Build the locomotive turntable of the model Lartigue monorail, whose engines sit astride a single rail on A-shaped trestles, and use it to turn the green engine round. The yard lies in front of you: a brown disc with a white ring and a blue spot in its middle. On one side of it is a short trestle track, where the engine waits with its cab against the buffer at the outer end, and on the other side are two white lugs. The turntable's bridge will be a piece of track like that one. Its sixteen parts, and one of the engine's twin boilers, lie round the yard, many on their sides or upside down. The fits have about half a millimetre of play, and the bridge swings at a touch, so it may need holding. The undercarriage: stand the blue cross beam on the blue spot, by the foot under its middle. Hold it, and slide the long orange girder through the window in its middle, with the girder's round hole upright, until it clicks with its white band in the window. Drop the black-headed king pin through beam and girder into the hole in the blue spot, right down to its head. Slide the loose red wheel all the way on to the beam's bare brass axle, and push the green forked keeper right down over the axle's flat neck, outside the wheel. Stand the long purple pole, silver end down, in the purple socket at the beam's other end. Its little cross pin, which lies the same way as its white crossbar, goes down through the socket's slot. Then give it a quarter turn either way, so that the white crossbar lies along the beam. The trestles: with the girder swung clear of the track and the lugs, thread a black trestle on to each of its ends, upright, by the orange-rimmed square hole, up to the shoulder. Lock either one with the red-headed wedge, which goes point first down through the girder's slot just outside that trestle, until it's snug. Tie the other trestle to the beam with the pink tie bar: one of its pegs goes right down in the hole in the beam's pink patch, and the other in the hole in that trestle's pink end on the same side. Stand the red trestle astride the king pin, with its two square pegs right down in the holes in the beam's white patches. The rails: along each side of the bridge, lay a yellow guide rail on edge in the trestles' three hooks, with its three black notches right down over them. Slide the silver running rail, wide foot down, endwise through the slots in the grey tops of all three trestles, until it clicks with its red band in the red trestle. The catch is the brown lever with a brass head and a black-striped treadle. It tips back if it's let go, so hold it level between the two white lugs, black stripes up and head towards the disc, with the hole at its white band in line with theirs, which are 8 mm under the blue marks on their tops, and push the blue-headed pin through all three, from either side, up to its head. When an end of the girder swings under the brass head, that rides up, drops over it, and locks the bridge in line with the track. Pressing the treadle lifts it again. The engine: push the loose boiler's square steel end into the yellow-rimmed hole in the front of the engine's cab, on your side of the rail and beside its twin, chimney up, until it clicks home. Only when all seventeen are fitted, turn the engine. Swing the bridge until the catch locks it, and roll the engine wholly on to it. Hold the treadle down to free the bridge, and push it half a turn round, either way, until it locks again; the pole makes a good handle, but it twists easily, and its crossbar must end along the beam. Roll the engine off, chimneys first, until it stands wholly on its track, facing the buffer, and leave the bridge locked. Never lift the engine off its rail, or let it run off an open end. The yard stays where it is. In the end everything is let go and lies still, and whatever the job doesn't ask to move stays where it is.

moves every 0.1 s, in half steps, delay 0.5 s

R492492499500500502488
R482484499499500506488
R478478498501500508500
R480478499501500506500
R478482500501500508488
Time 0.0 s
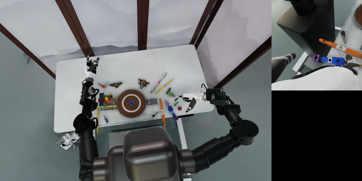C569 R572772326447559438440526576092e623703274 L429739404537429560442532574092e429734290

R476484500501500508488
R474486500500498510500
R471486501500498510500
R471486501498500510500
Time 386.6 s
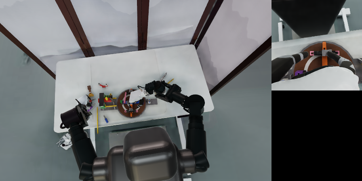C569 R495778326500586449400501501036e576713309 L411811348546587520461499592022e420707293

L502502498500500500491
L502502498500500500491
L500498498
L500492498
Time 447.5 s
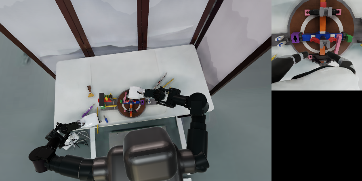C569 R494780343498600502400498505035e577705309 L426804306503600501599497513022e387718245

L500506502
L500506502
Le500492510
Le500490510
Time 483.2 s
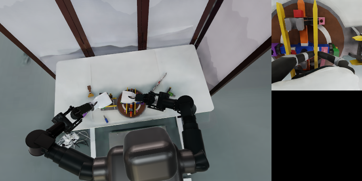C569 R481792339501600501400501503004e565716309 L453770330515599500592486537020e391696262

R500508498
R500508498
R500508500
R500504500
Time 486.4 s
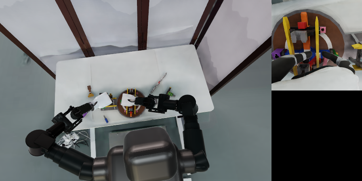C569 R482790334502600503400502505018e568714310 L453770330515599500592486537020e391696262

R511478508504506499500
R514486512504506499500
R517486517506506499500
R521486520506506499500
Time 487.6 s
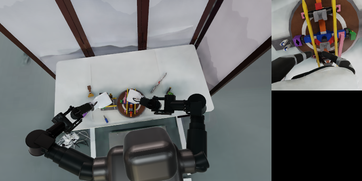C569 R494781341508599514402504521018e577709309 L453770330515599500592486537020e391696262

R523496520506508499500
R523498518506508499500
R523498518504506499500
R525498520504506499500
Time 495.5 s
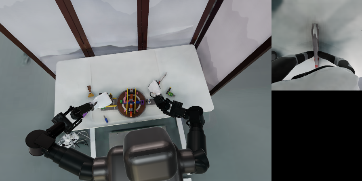C569 R535809375531586540421500562005e583736299 L453770330515599500592486537020e391696262

R505490507
R503494505
R503494505
R503494505
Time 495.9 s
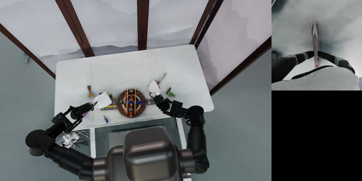C569 R534807374531587539421501561005e583735300 L453770330515599500592486537020e391696262

R503494505
R501496504
hold
hold
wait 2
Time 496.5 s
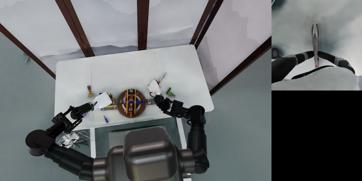C569 R535806374531587539421501561005e584734300 L453770330515599500592486537020e391696262

R498488500500498500499
R496476499500494500499
R494470501500492500499
R497478504
R491480505502494500499
R483480503500490500499
R479478505500490500499
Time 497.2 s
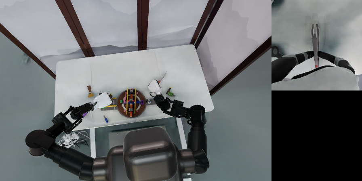C569 R534804374531587540420501561005e584733300 L453770330515599500592486537020e391696262

R479478505502490500499
R479480505500490500499
R479480505500490500499
R483480505500492500499
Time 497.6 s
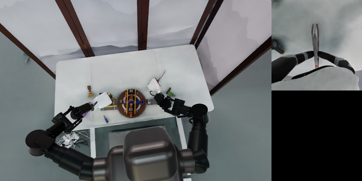C569 R533800375529587541418500557005e586730301 L453770330515599500592486537020e391696262

R481484505500492500499
R477486506500492500499
R473486506502490500499
R469486505502490500499e482482513
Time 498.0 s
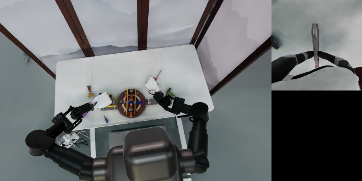C569 R529796376526587543414500551005e586728303 L453770330515599500592486537020e391696262

R469488505500490500499e480480513
R466480509502490500499
R468486507500490500499
R479494503500494500499
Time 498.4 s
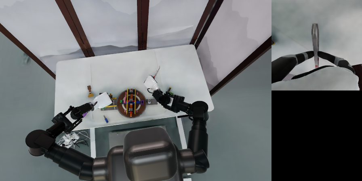C569 R525792377524586544412500547005e584725304 L453770330515599500592486537020e391696262

R479494503500494500499
R473496504500492500499
R469494505500490500499
R467494505500490500499
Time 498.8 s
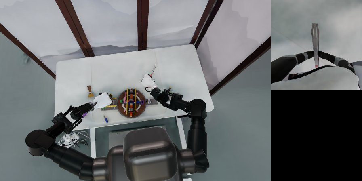C569 R520790379521586546409500541005e581723306 L453770330515599500592486537020e391696262

R467492505500490500499
R467492505500490500499
R469492505502492500499
R479496503502494500499
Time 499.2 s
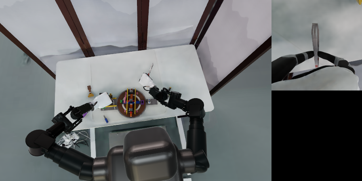C569 R515788380519586547407500537005e579722307 L453770330515599500592486537020e391696262

R476500500500492498499
R473500502500490498499
R465498502500490500499
R467498503500490500499
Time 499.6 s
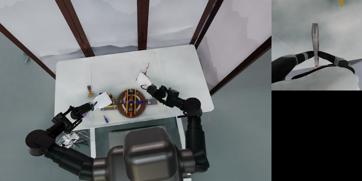C569 R510787382516586548405500532005e575721307 L453770330515599500592486537020e391696262

R465498500500488500499
R465498502500490500499
R467500503500490500499
R476500498500492500499
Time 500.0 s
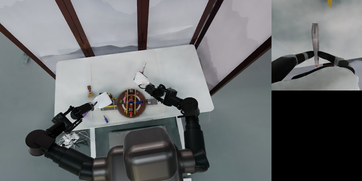C569 R505786383514586549404500527005e571722308 L453770330515599500592486537020e391696262

R481502495500492498499
R479502494500490498499
R475502494500490500499
R477504492500490500499
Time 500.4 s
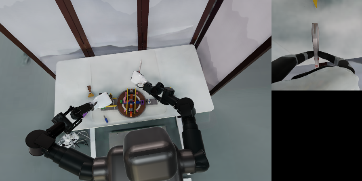C569 R500786384511586549402500521005e566722308 L453770330515599500592486537020e391696262

R481504493500490500499
R483504493500492500499
R485506493500494498499
R485506492500494498499
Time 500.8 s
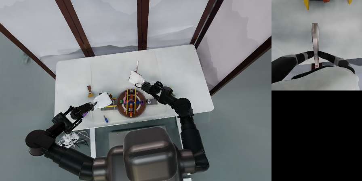C569 R496786384508586550401500516005e563723308 L453770330515599500592486537020e391696262

R485504493500494500499
R489504494500494500499
R493506491
R496506489
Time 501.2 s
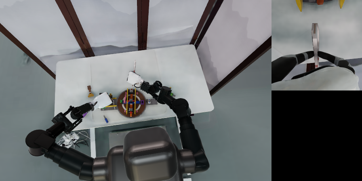C569 R493786383506586551401500511005e560723307 L453770330515599500592486537020e391696262

R498506488498496500499
R502504490
R502504490
R501504492500498498499
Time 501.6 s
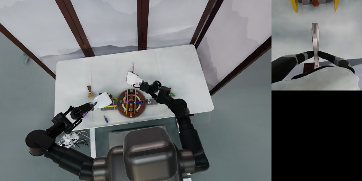C569 R490786382504586551400500508005e559724307 L453770330515599500592486537020e391696262

R501504492
R501502492
R499502492500496500499e503488505
R501500492e501488504
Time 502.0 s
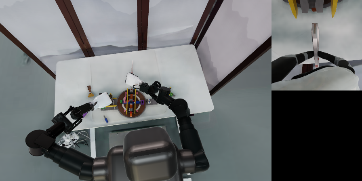C569 R489786380503586551400500506005e560723307 L453770330515599500592486537020e391696262

R497494495
hold
hold
hold
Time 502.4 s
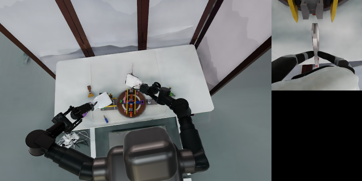C569 R490787379503586550400500505005e561723308 L453770330515599500592486537020e391696262

hold
R503500496502500498499
R501498492
R501498492502498500499
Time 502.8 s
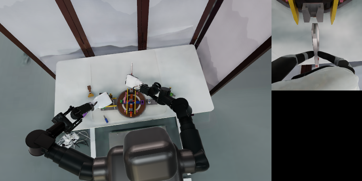C569 R489786378502586551400500504005e561722308 L453770330515599500592486537020e391696262

R501498494
R501500494
R501502492
R501500492
R501500492
R501500492
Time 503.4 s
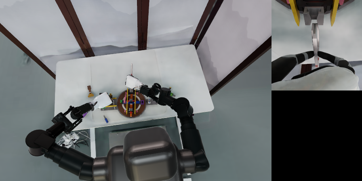C569 R489786377502585552400500504005e563721308 L453770330515599500592486537020e391696262

R501502492
R501500494
R501500494
hold
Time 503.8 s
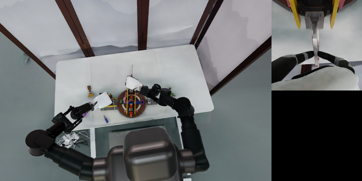C569 R489786375502585552400500504005e564720308 L453770330515599500592486537020e391696262

hold
hold
hold
R500500488
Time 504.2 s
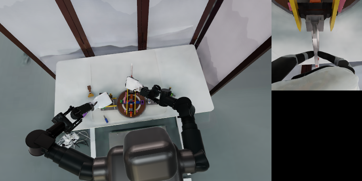C569 R489786374502585552400500504005e565720309 L453770330515599500592486537020e391696262

R498500475
R500500478
R501500480
R502500478
R499502480
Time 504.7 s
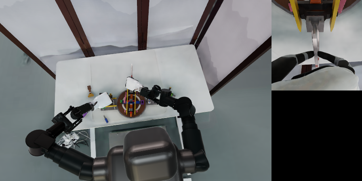C569 R489786373502585552400500504005e565720309 L453770330515599500592486537021e391696262

R499500482
R499500480
R499500480
R500500488e498488502
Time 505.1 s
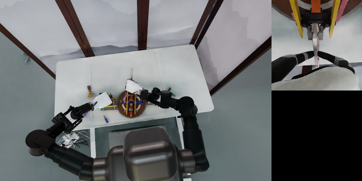C569 R489786368502585552400500504005e568719309 L453770330515599500592486537021e391696262

R500500488e495488503
R496498485
R498500486500502500499
R499500492
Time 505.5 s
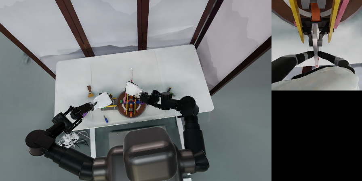C569 R489786364502585552400500504005e569718309 L453770330515599500592486537021e391696262

R499500492
R500500490
R500500490
R500502490
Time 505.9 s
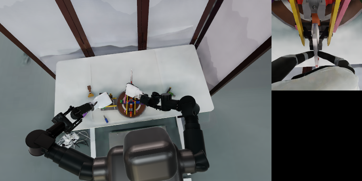C569 R489786361502585552400500504005e569716309 L453770330515599500592486537021e391696262

R499500492
R499500492
R499500492
R499500492
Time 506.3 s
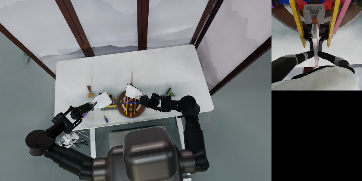C569 R489786360503585552400500505005e570716309 L453770330515599500592486537021e391696262

R499500492
R499500492
R499502492
R499502492
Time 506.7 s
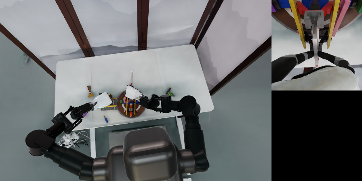C569 R489786358503585552400500505005e570716309 L453770330515599500592486537021e391696262

R499502492
R500502490
R500502490
R499502492
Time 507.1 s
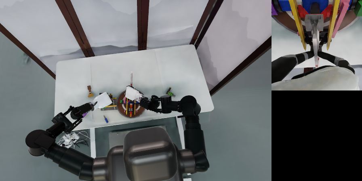C569 R489786357503585552400500505005e571716309 L453770330515599500592486537021e391696262

R501502496
hold
hold
hold
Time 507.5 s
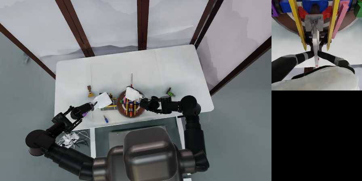C569 R489786355503585553400500505005e571716309 L453770330515599500592486537021e391696262

R498502486
R498502475
R499502480
R501502480
R500502476
R500502478
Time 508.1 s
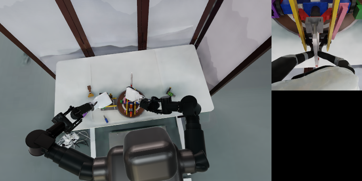C569 R489786355503585553400500505005e571716309 L453770330515599500592486537021e391696262

R499502480
R499502480
R498502477
R499502480
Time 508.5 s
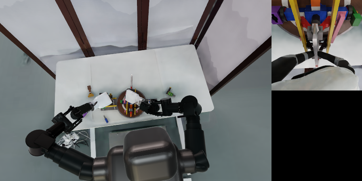C569 R489786350503585553400500505005e572716309 L453770330515599500592486537021e391696262

R501502482
R500502486
R500502488e509516495
R500502488e509518495
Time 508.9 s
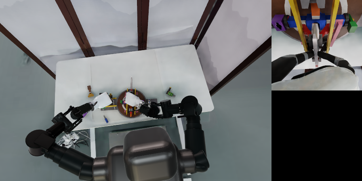C569 R489786346503585552400500505005e572716309 L453770330515599500592486537021e391696262

R502504488
R500502490
R500502490
R499502492
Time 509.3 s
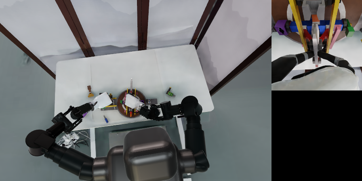C569 R489786343503585553400500505005e573717309 L453770330515599500592486537021e391696262

R499502492
R499502492
R499502492
R499502492
